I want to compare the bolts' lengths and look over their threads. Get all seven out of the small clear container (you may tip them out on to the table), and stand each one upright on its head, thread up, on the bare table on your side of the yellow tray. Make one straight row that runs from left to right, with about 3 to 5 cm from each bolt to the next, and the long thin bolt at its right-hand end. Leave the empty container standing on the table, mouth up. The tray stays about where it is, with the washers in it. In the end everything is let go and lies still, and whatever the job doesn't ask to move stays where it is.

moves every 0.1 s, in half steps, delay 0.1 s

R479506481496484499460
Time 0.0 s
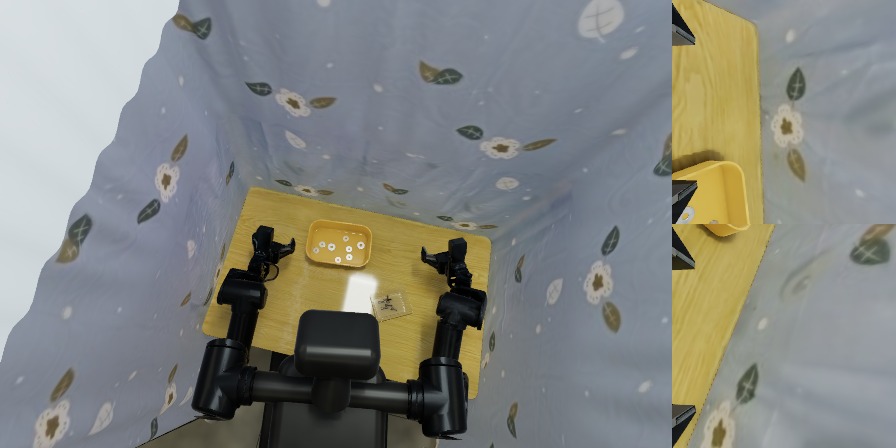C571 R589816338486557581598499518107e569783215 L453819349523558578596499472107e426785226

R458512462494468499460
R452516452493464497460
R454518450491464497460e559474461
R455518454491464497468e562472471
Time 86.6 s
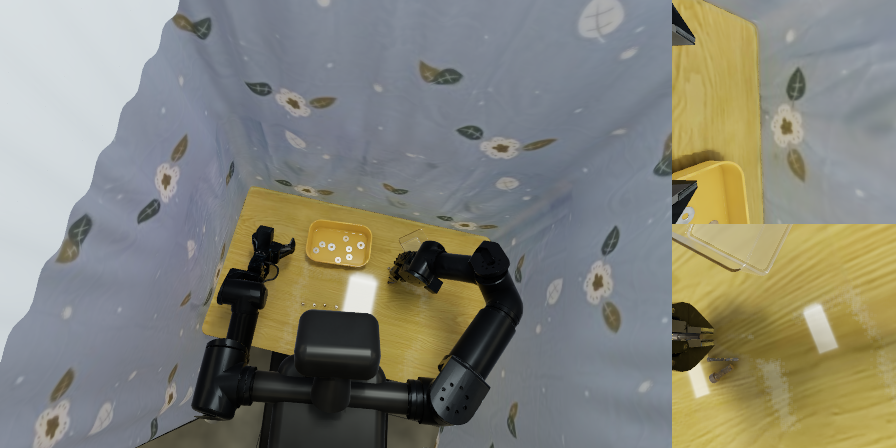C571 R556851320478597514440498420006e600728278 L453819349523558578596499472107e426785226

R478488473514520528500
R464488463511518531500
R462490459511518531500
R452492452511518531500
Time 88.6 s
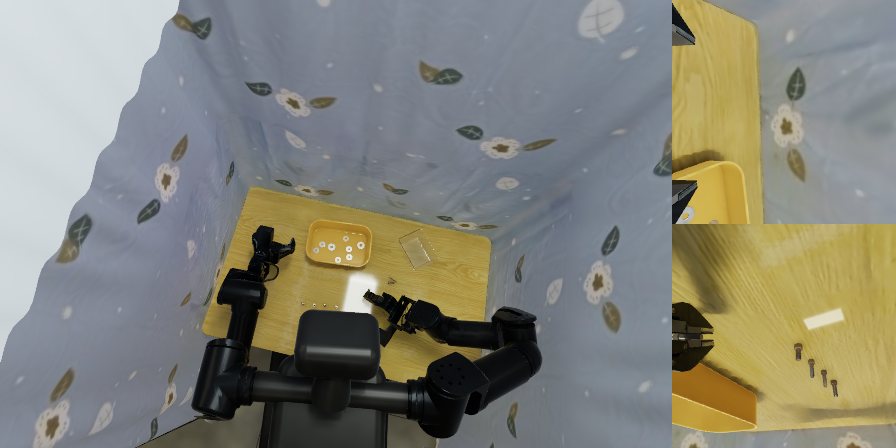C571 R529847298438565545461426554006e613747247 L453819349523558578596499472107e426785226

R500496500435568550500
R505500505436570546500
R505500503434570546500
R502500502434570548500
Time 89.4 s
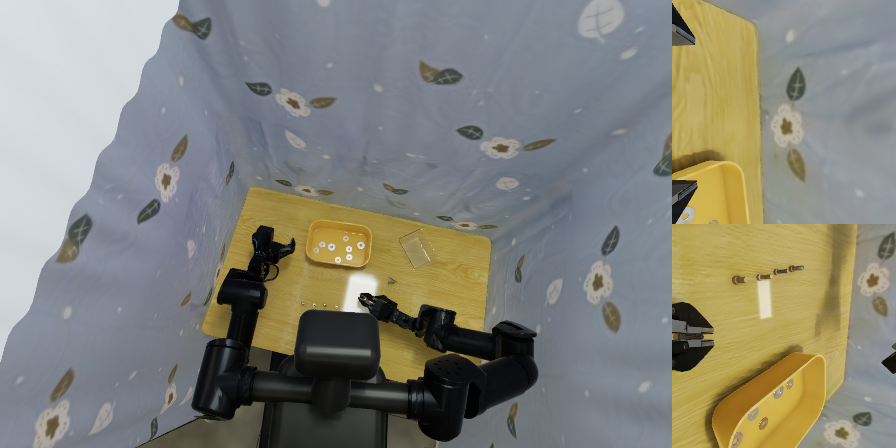C571 R523846293432554549549483586006e611754239 L453819349523558578596499472107e426785226

R464506475506508525500
R470512472501506518500
R474512478501504520500
R476508487504504524500
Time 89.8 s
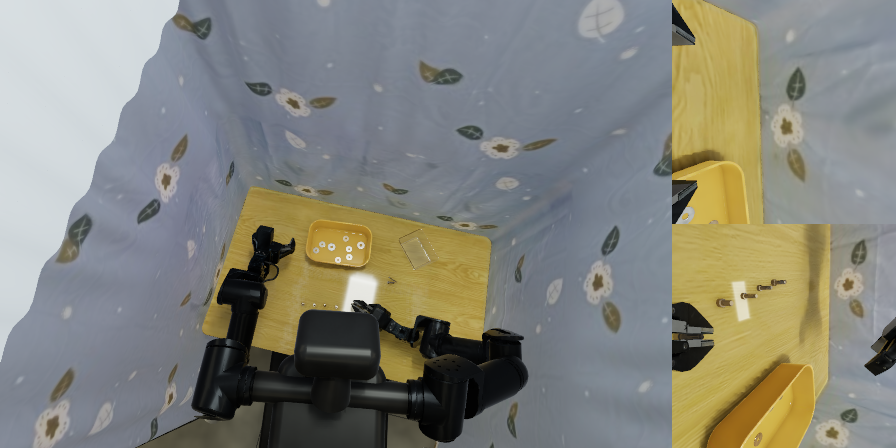C571 R517846290426540554555489583006e606761237 L453819349523558578596499472107e426785226

R478514485501504520500
R486508490500502512500
R489510496502502512500
R490508501502504516500
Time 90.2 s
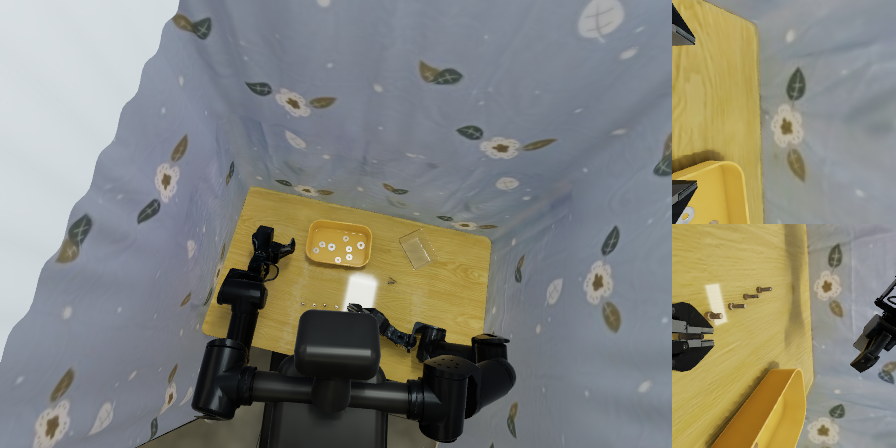C571 R513848288423530556557494582006e600767235 L453819349523558578596499472107e426785226

R488512498501504518500
R490512498502502516500
R494514499501502508500
R498512500
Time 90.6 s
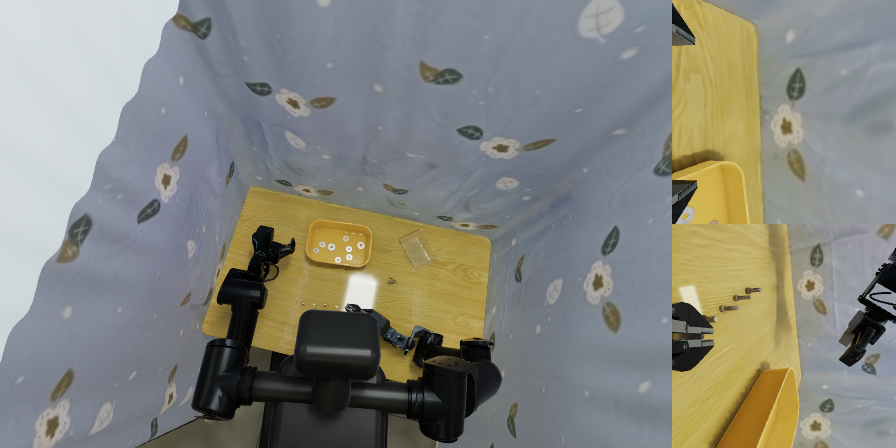C571 R511850287421522558559500581006e593773234 L453819349523558578596499472107e426785226

R500506502
R502504502
R502504502
R502504502
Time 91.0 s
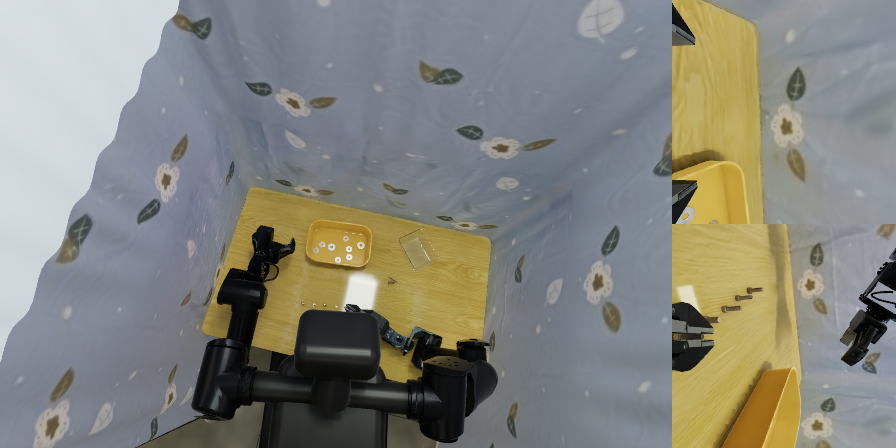C571 R511851287421521558559500581006e591774234 L453819349523558578596499472107e426785226

R502504502
R502504500
R504504499
R504504499
R502504500
R502504500
R502504500500500498514
R502502500500500498509
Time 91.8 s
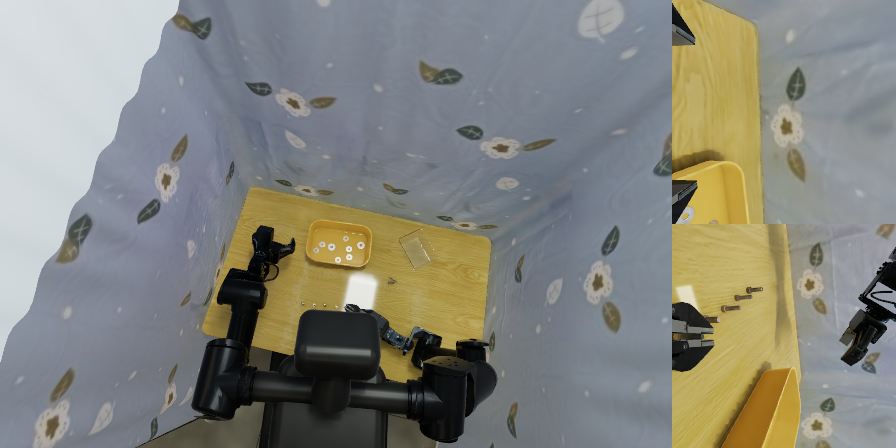C571 R511851288422522558559500580009e591774234 L453819349523558578596499472107e426785226

R504498497500500500505
R504494497
R518486485
R531478475
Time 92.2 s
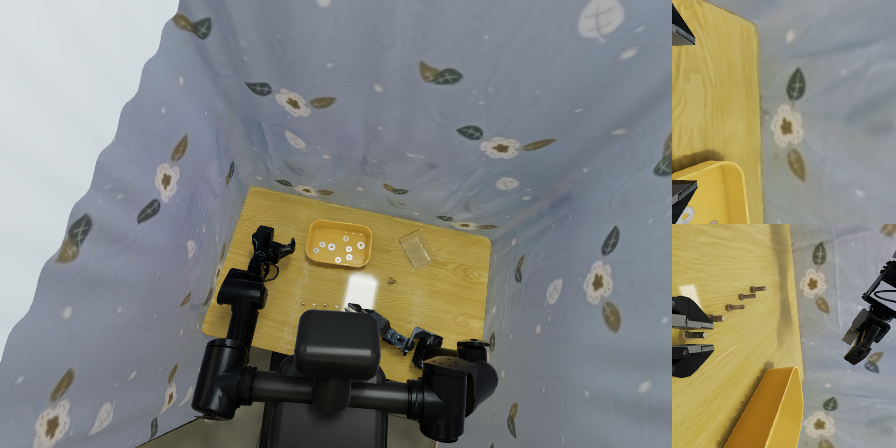C571 R513850287422522558559500580015e594771234 L453819349523558578596499472107e426785226

R524472486494496487500
R510466502488494472500
R503456532489494469500
R502460542489492469500
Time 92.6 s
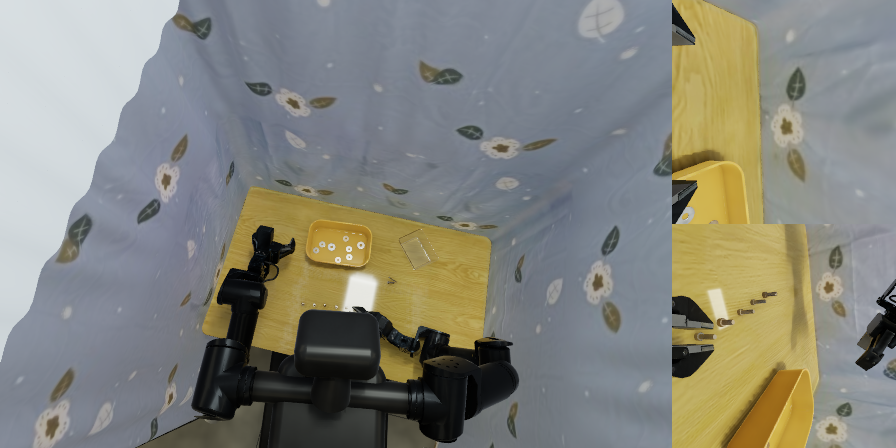C571 R516847285426541553557496582015e605762235 L453819349523558578596499472107e426785226

R502466554490490471500
R505472564490490471500
R515478573489490469500
R522480578489490469500
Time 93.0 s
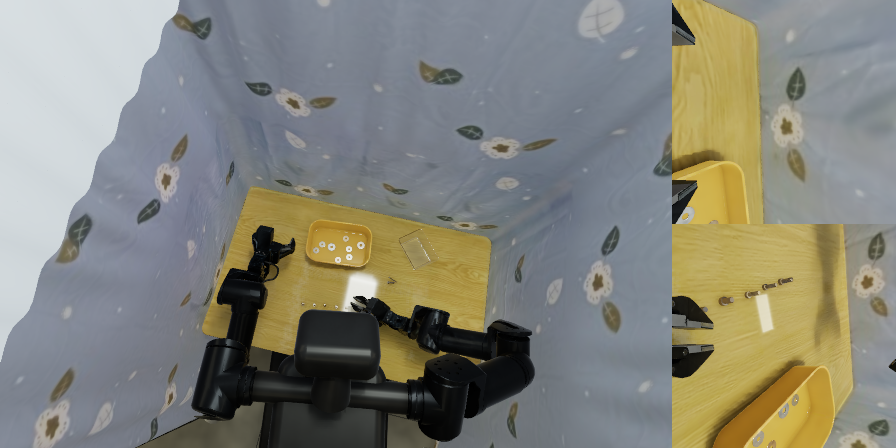C571 R519846295435563541549494587015e611753243 L453819349523558578596499472107e426785226

R530484578492490471500
R532488576492490473500
R520488554495494482500
R527492548495494482500
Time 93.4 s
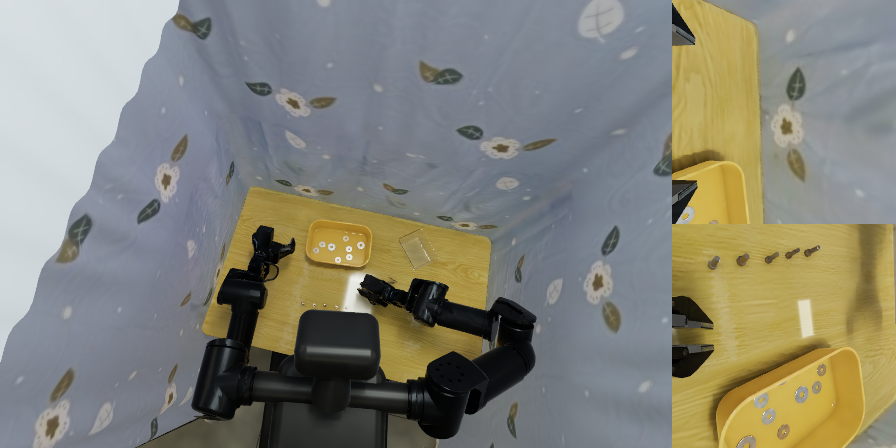C571 R526845307446578532543492590015e610748252 L453819349523558578596499472107e426785226

R545504544488490475500
R535498543493492483500
R538498539493492483500
R557508528488490473500
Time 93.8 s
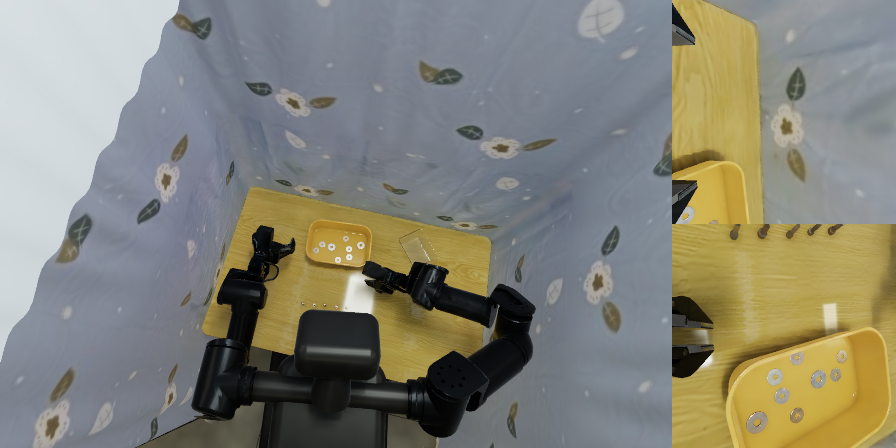C571 R534847312456588521536495593015e608745259 L453819349523558578596499472107e426785226

R541500528493492481500
R535498517494492485500
R545506503489492481500
R543506506491492481500
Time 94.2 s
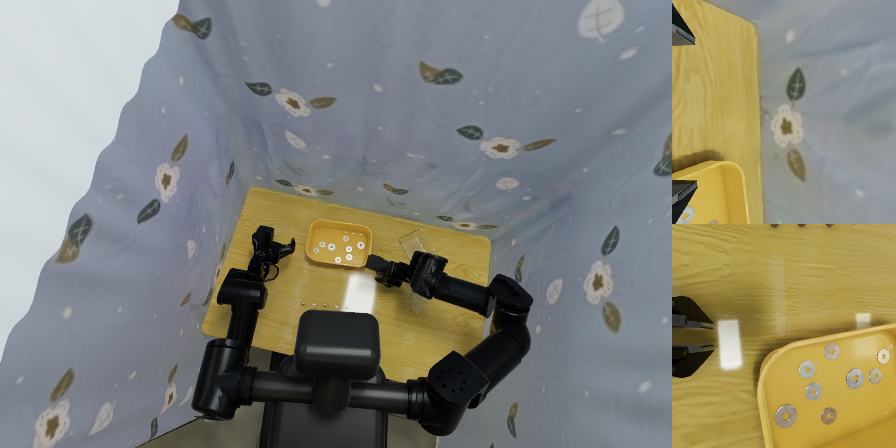C571 R545849314469594511530498595015e606743263 L453819349523558578596499472107e426785226

R521500507496494488500
R514500498497496492500
R515502490495496491500e498502500
R515502490495496491500
